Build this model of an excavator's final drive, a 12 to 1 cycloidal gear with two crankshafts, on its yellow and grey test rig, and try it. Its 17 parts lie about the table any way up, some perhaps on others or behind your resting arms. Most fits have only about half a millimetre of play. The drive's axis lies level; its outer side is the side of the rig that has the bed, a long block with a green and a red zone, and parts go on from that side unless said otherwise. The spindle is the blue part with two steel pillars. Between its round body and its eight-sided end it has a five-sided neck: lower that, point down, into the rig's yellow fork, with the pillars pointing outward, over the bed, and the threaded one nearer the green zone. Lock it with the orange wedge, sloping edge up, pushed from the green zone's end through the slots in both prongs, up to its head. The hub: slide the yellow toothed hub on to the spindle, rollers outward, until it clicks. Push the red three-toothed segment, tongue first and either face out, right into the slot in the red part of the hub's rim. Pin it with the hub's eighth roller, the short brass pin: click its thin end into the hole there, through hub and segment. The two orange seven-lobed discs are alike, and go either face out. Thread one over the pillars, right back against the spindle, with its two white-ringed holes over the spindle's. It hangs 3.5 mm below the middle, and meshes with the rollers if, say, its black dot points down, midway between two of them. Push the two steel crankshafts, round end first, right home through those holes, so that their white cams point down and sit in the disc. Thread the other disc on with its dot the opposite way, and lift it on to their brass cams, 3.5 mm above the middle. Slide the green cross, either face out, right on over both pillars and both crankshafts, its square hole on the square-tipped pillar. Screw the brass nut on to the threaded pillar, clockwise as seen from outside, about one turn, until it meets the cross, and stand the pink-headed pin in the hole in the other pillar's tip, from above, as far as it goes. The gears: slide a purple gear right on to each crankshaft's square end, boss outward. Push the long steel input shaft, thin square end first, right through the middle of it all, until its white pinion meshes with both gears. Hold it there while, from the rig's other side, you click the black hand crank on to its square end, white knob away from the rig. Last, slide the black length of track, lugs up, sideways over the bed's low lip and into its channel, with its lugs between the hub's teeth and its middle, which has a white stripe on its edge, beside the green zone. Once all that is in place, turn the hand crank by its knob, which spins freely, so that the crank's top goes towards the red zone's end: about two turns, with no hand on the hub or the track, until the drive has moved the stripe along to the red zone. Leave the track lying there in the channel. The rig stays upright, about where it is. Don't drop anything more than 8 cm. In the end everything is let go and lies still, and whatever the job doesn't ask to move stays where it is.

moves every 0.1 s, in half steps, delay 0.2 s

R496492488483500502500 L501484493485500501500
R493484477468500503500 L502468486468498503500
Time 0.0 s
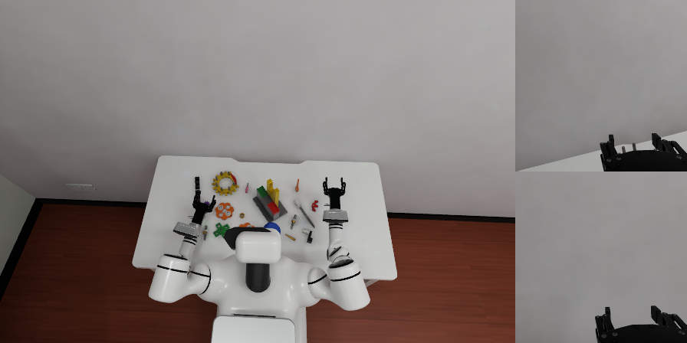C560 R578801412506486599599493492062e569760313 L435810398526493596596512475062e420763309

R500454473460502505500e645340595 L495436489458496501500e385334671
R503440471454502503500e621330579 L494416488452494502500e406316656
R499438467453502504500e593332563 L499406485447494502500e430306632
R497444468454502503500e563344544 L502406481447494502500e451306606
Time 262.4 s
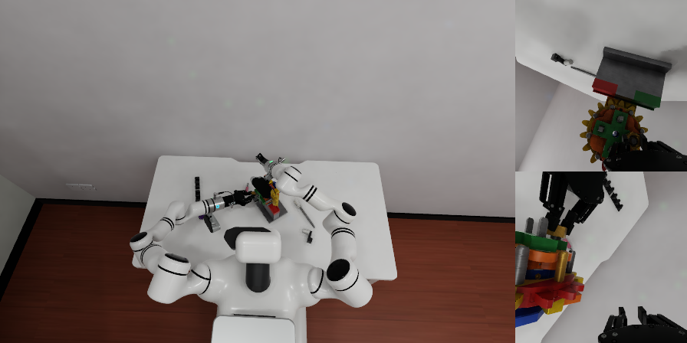C560 R495782425469568566442431544023e562737340 L488803393586531540451534580022e399747319

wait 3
L500500500509500509490
L500500500520502517490
L500500500527502518490
L500500500530500519490
L501500502529498517490
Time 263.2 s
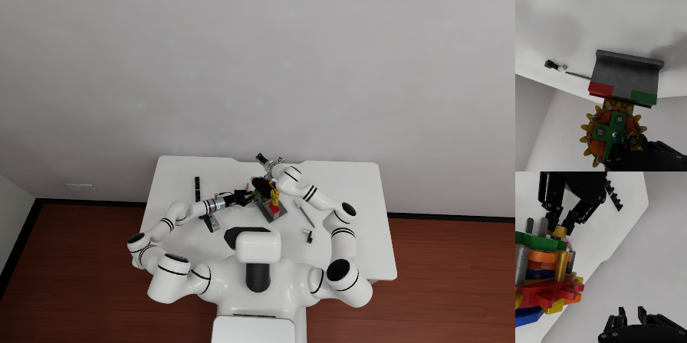C560 R495782425469568566442431544023e562737340 L488803393584534542449522583022e397747317

L500500500529498517490
L500500500529498517490
L501500502530498519490
L501500502530498519490
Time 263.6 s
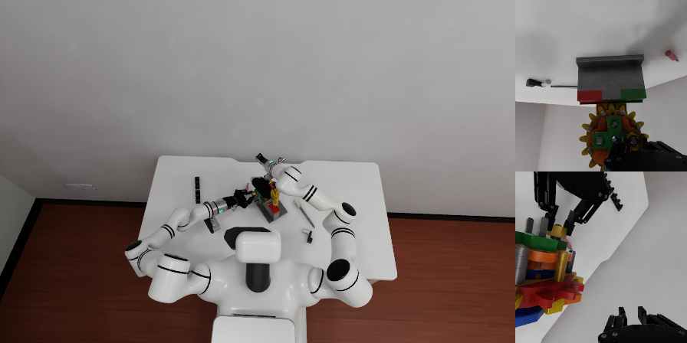C560 R495782425469568566442431544023e562737340 L488803394579535551448493585022e397750311

L501500502529498517490
L501500502529498517490
L503500501529498517490
L503500501529498517490
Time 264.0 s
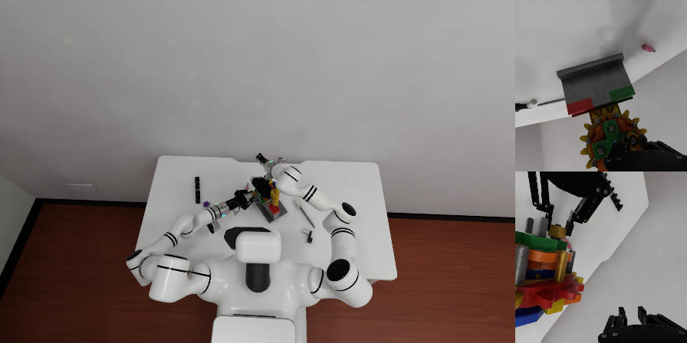C560 R495782425469568566442431544023e562737340 L488803394574533559451467580022e399754304

L502500499529498517490
L502500499529498517490
L501500502529498517490
L501500502529500517490
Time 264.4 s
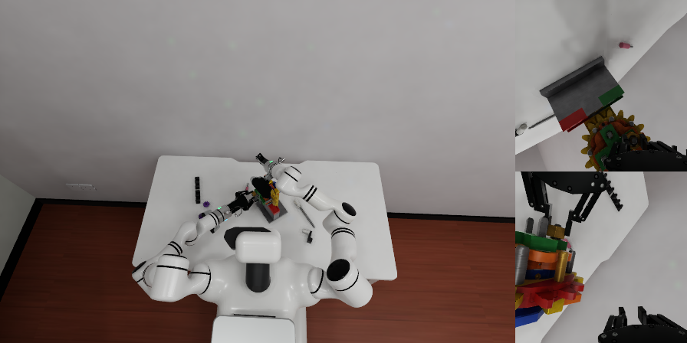C560 R495782425469568566442431544023e562737340 L488803394569529566457443570022e404760296

L502500499529498517490
L502500499528498515490e567528455
L503500501526498516490
L503500501528498515490
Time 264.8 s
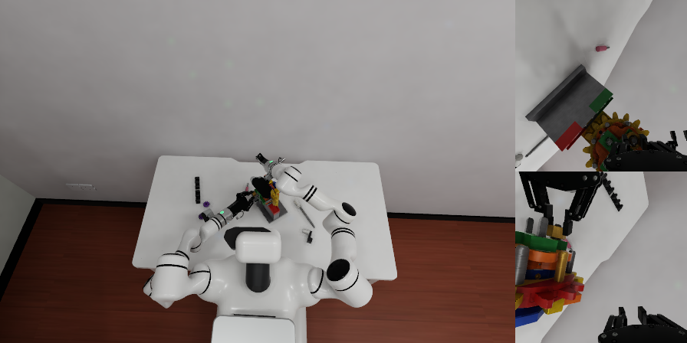C560 R495782425469568566442431544023e562737340 L488803394566523572466423555022e414765288

L501500502528498515490
L503500501527498513490
L503500501528498515490
L503500501528498515490e529504499
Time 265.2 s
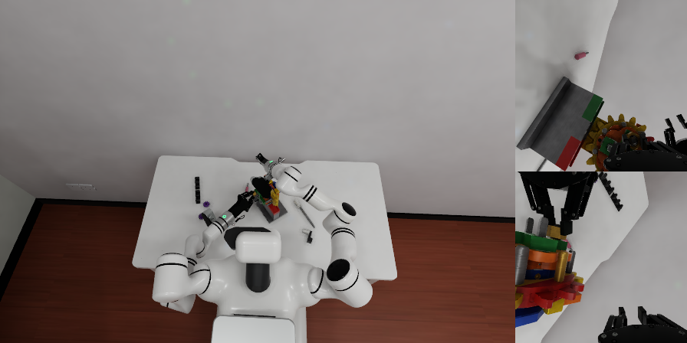C560 R495782425469568566442431544023e562737340 L488803394563516576477411538022e425768283

L502500499528498515490e506502508
L503500501525500514490
L503500501525500514490
L503500501525500514490
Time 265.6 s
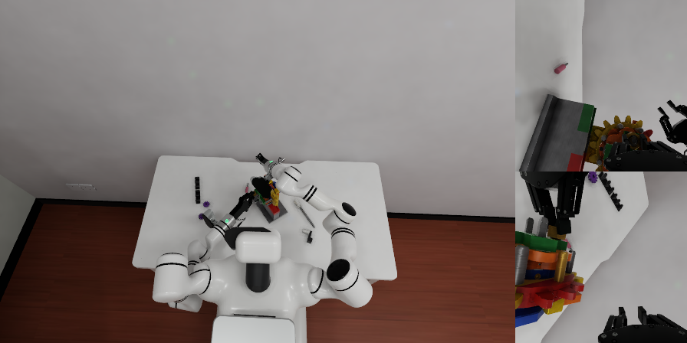C560 R495782425469568566442431544023e562737340 L488803394561506579491402515022e430769284

L501500502524500512490
L503498501522500513490
L503498501519500511490
L501500502512500505490
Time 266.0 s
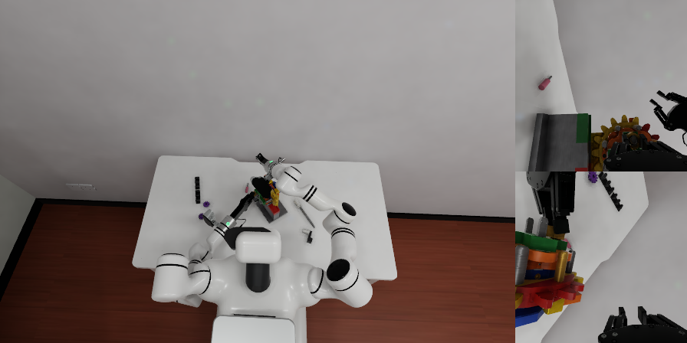C560 R495782425469568566442431544023e562737340 L488803394561498579503400496022e431769288

hold
hold
hold
hold
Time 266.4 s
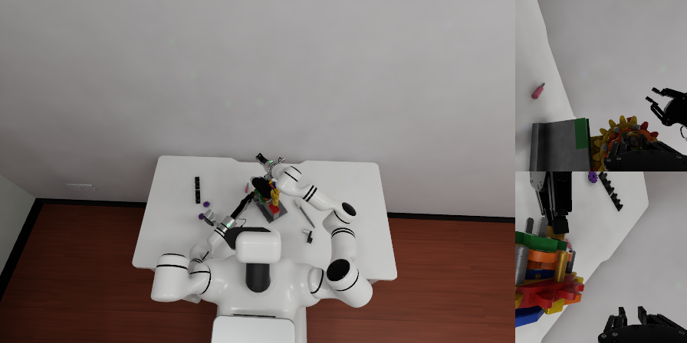C560 R495782425469568566442431544023e562737340 L488803394561496579505401491022e431769290

L502500499500500500516
L502500499500500500516
L502500499500500500514
hold
hold
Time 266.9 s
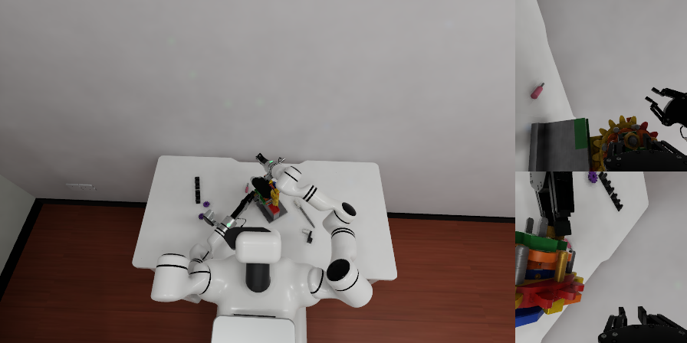C560 R495782425469568566442431544023e562737340 L488802394561495579505401490036e431769290

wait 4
L500502500487500493500
L500502500474502484500
L495502498471502483500
L493504499470500486500
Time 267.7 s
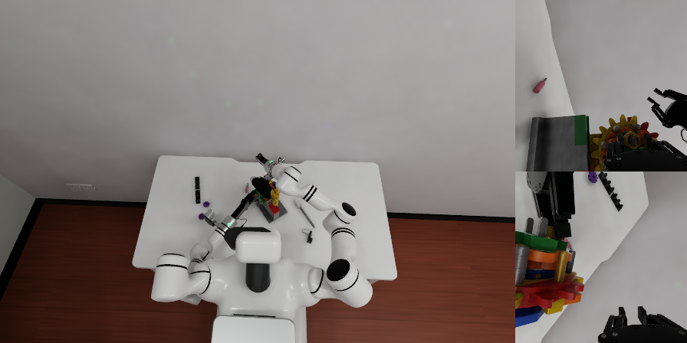C560 R495782425469568566442431544023e562737340 L489802394561499579498400500037e429769288

L496504500470500486500
L496502500472500485500e452490502
L493502499472500485500e450488508
L496502500471502483500
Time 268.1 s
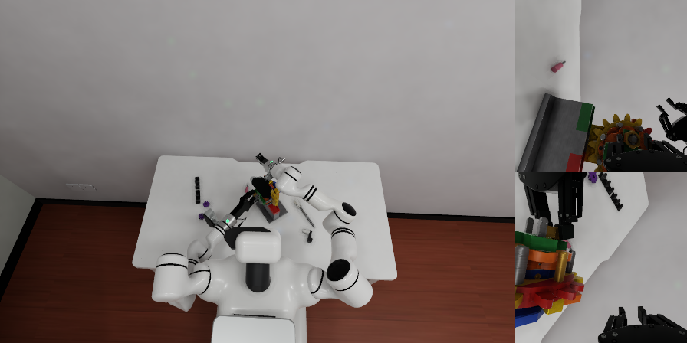C560 R495782425469568566442431544023e562737340 L489803394562508578485404522037e422768286

L498500501471502483500
L498500501471502483500
L496500502472502485500
L496500502472502485500e468484521
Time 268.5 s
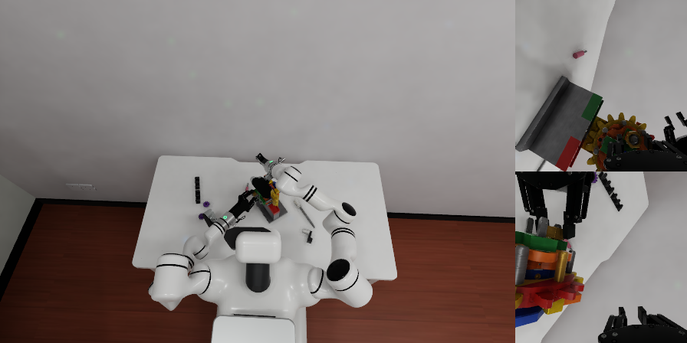C560 R495782425469568566442431544023e562737340 L489803394564517575472414543037e413765289

L498498501474500484500e471484522
L497498504475500486500
L498500501470502481500
L497498504474502484500
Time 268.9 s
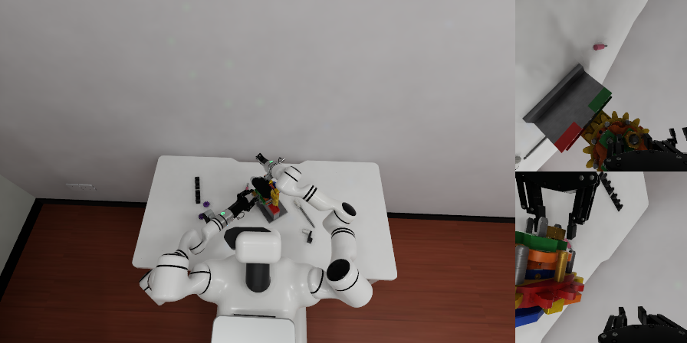C560 R495782425469568566442431544023e562737340 L489803394567524570461431561037e406761294

L497498504485502492500e486488516
Le498500501
hold
hold
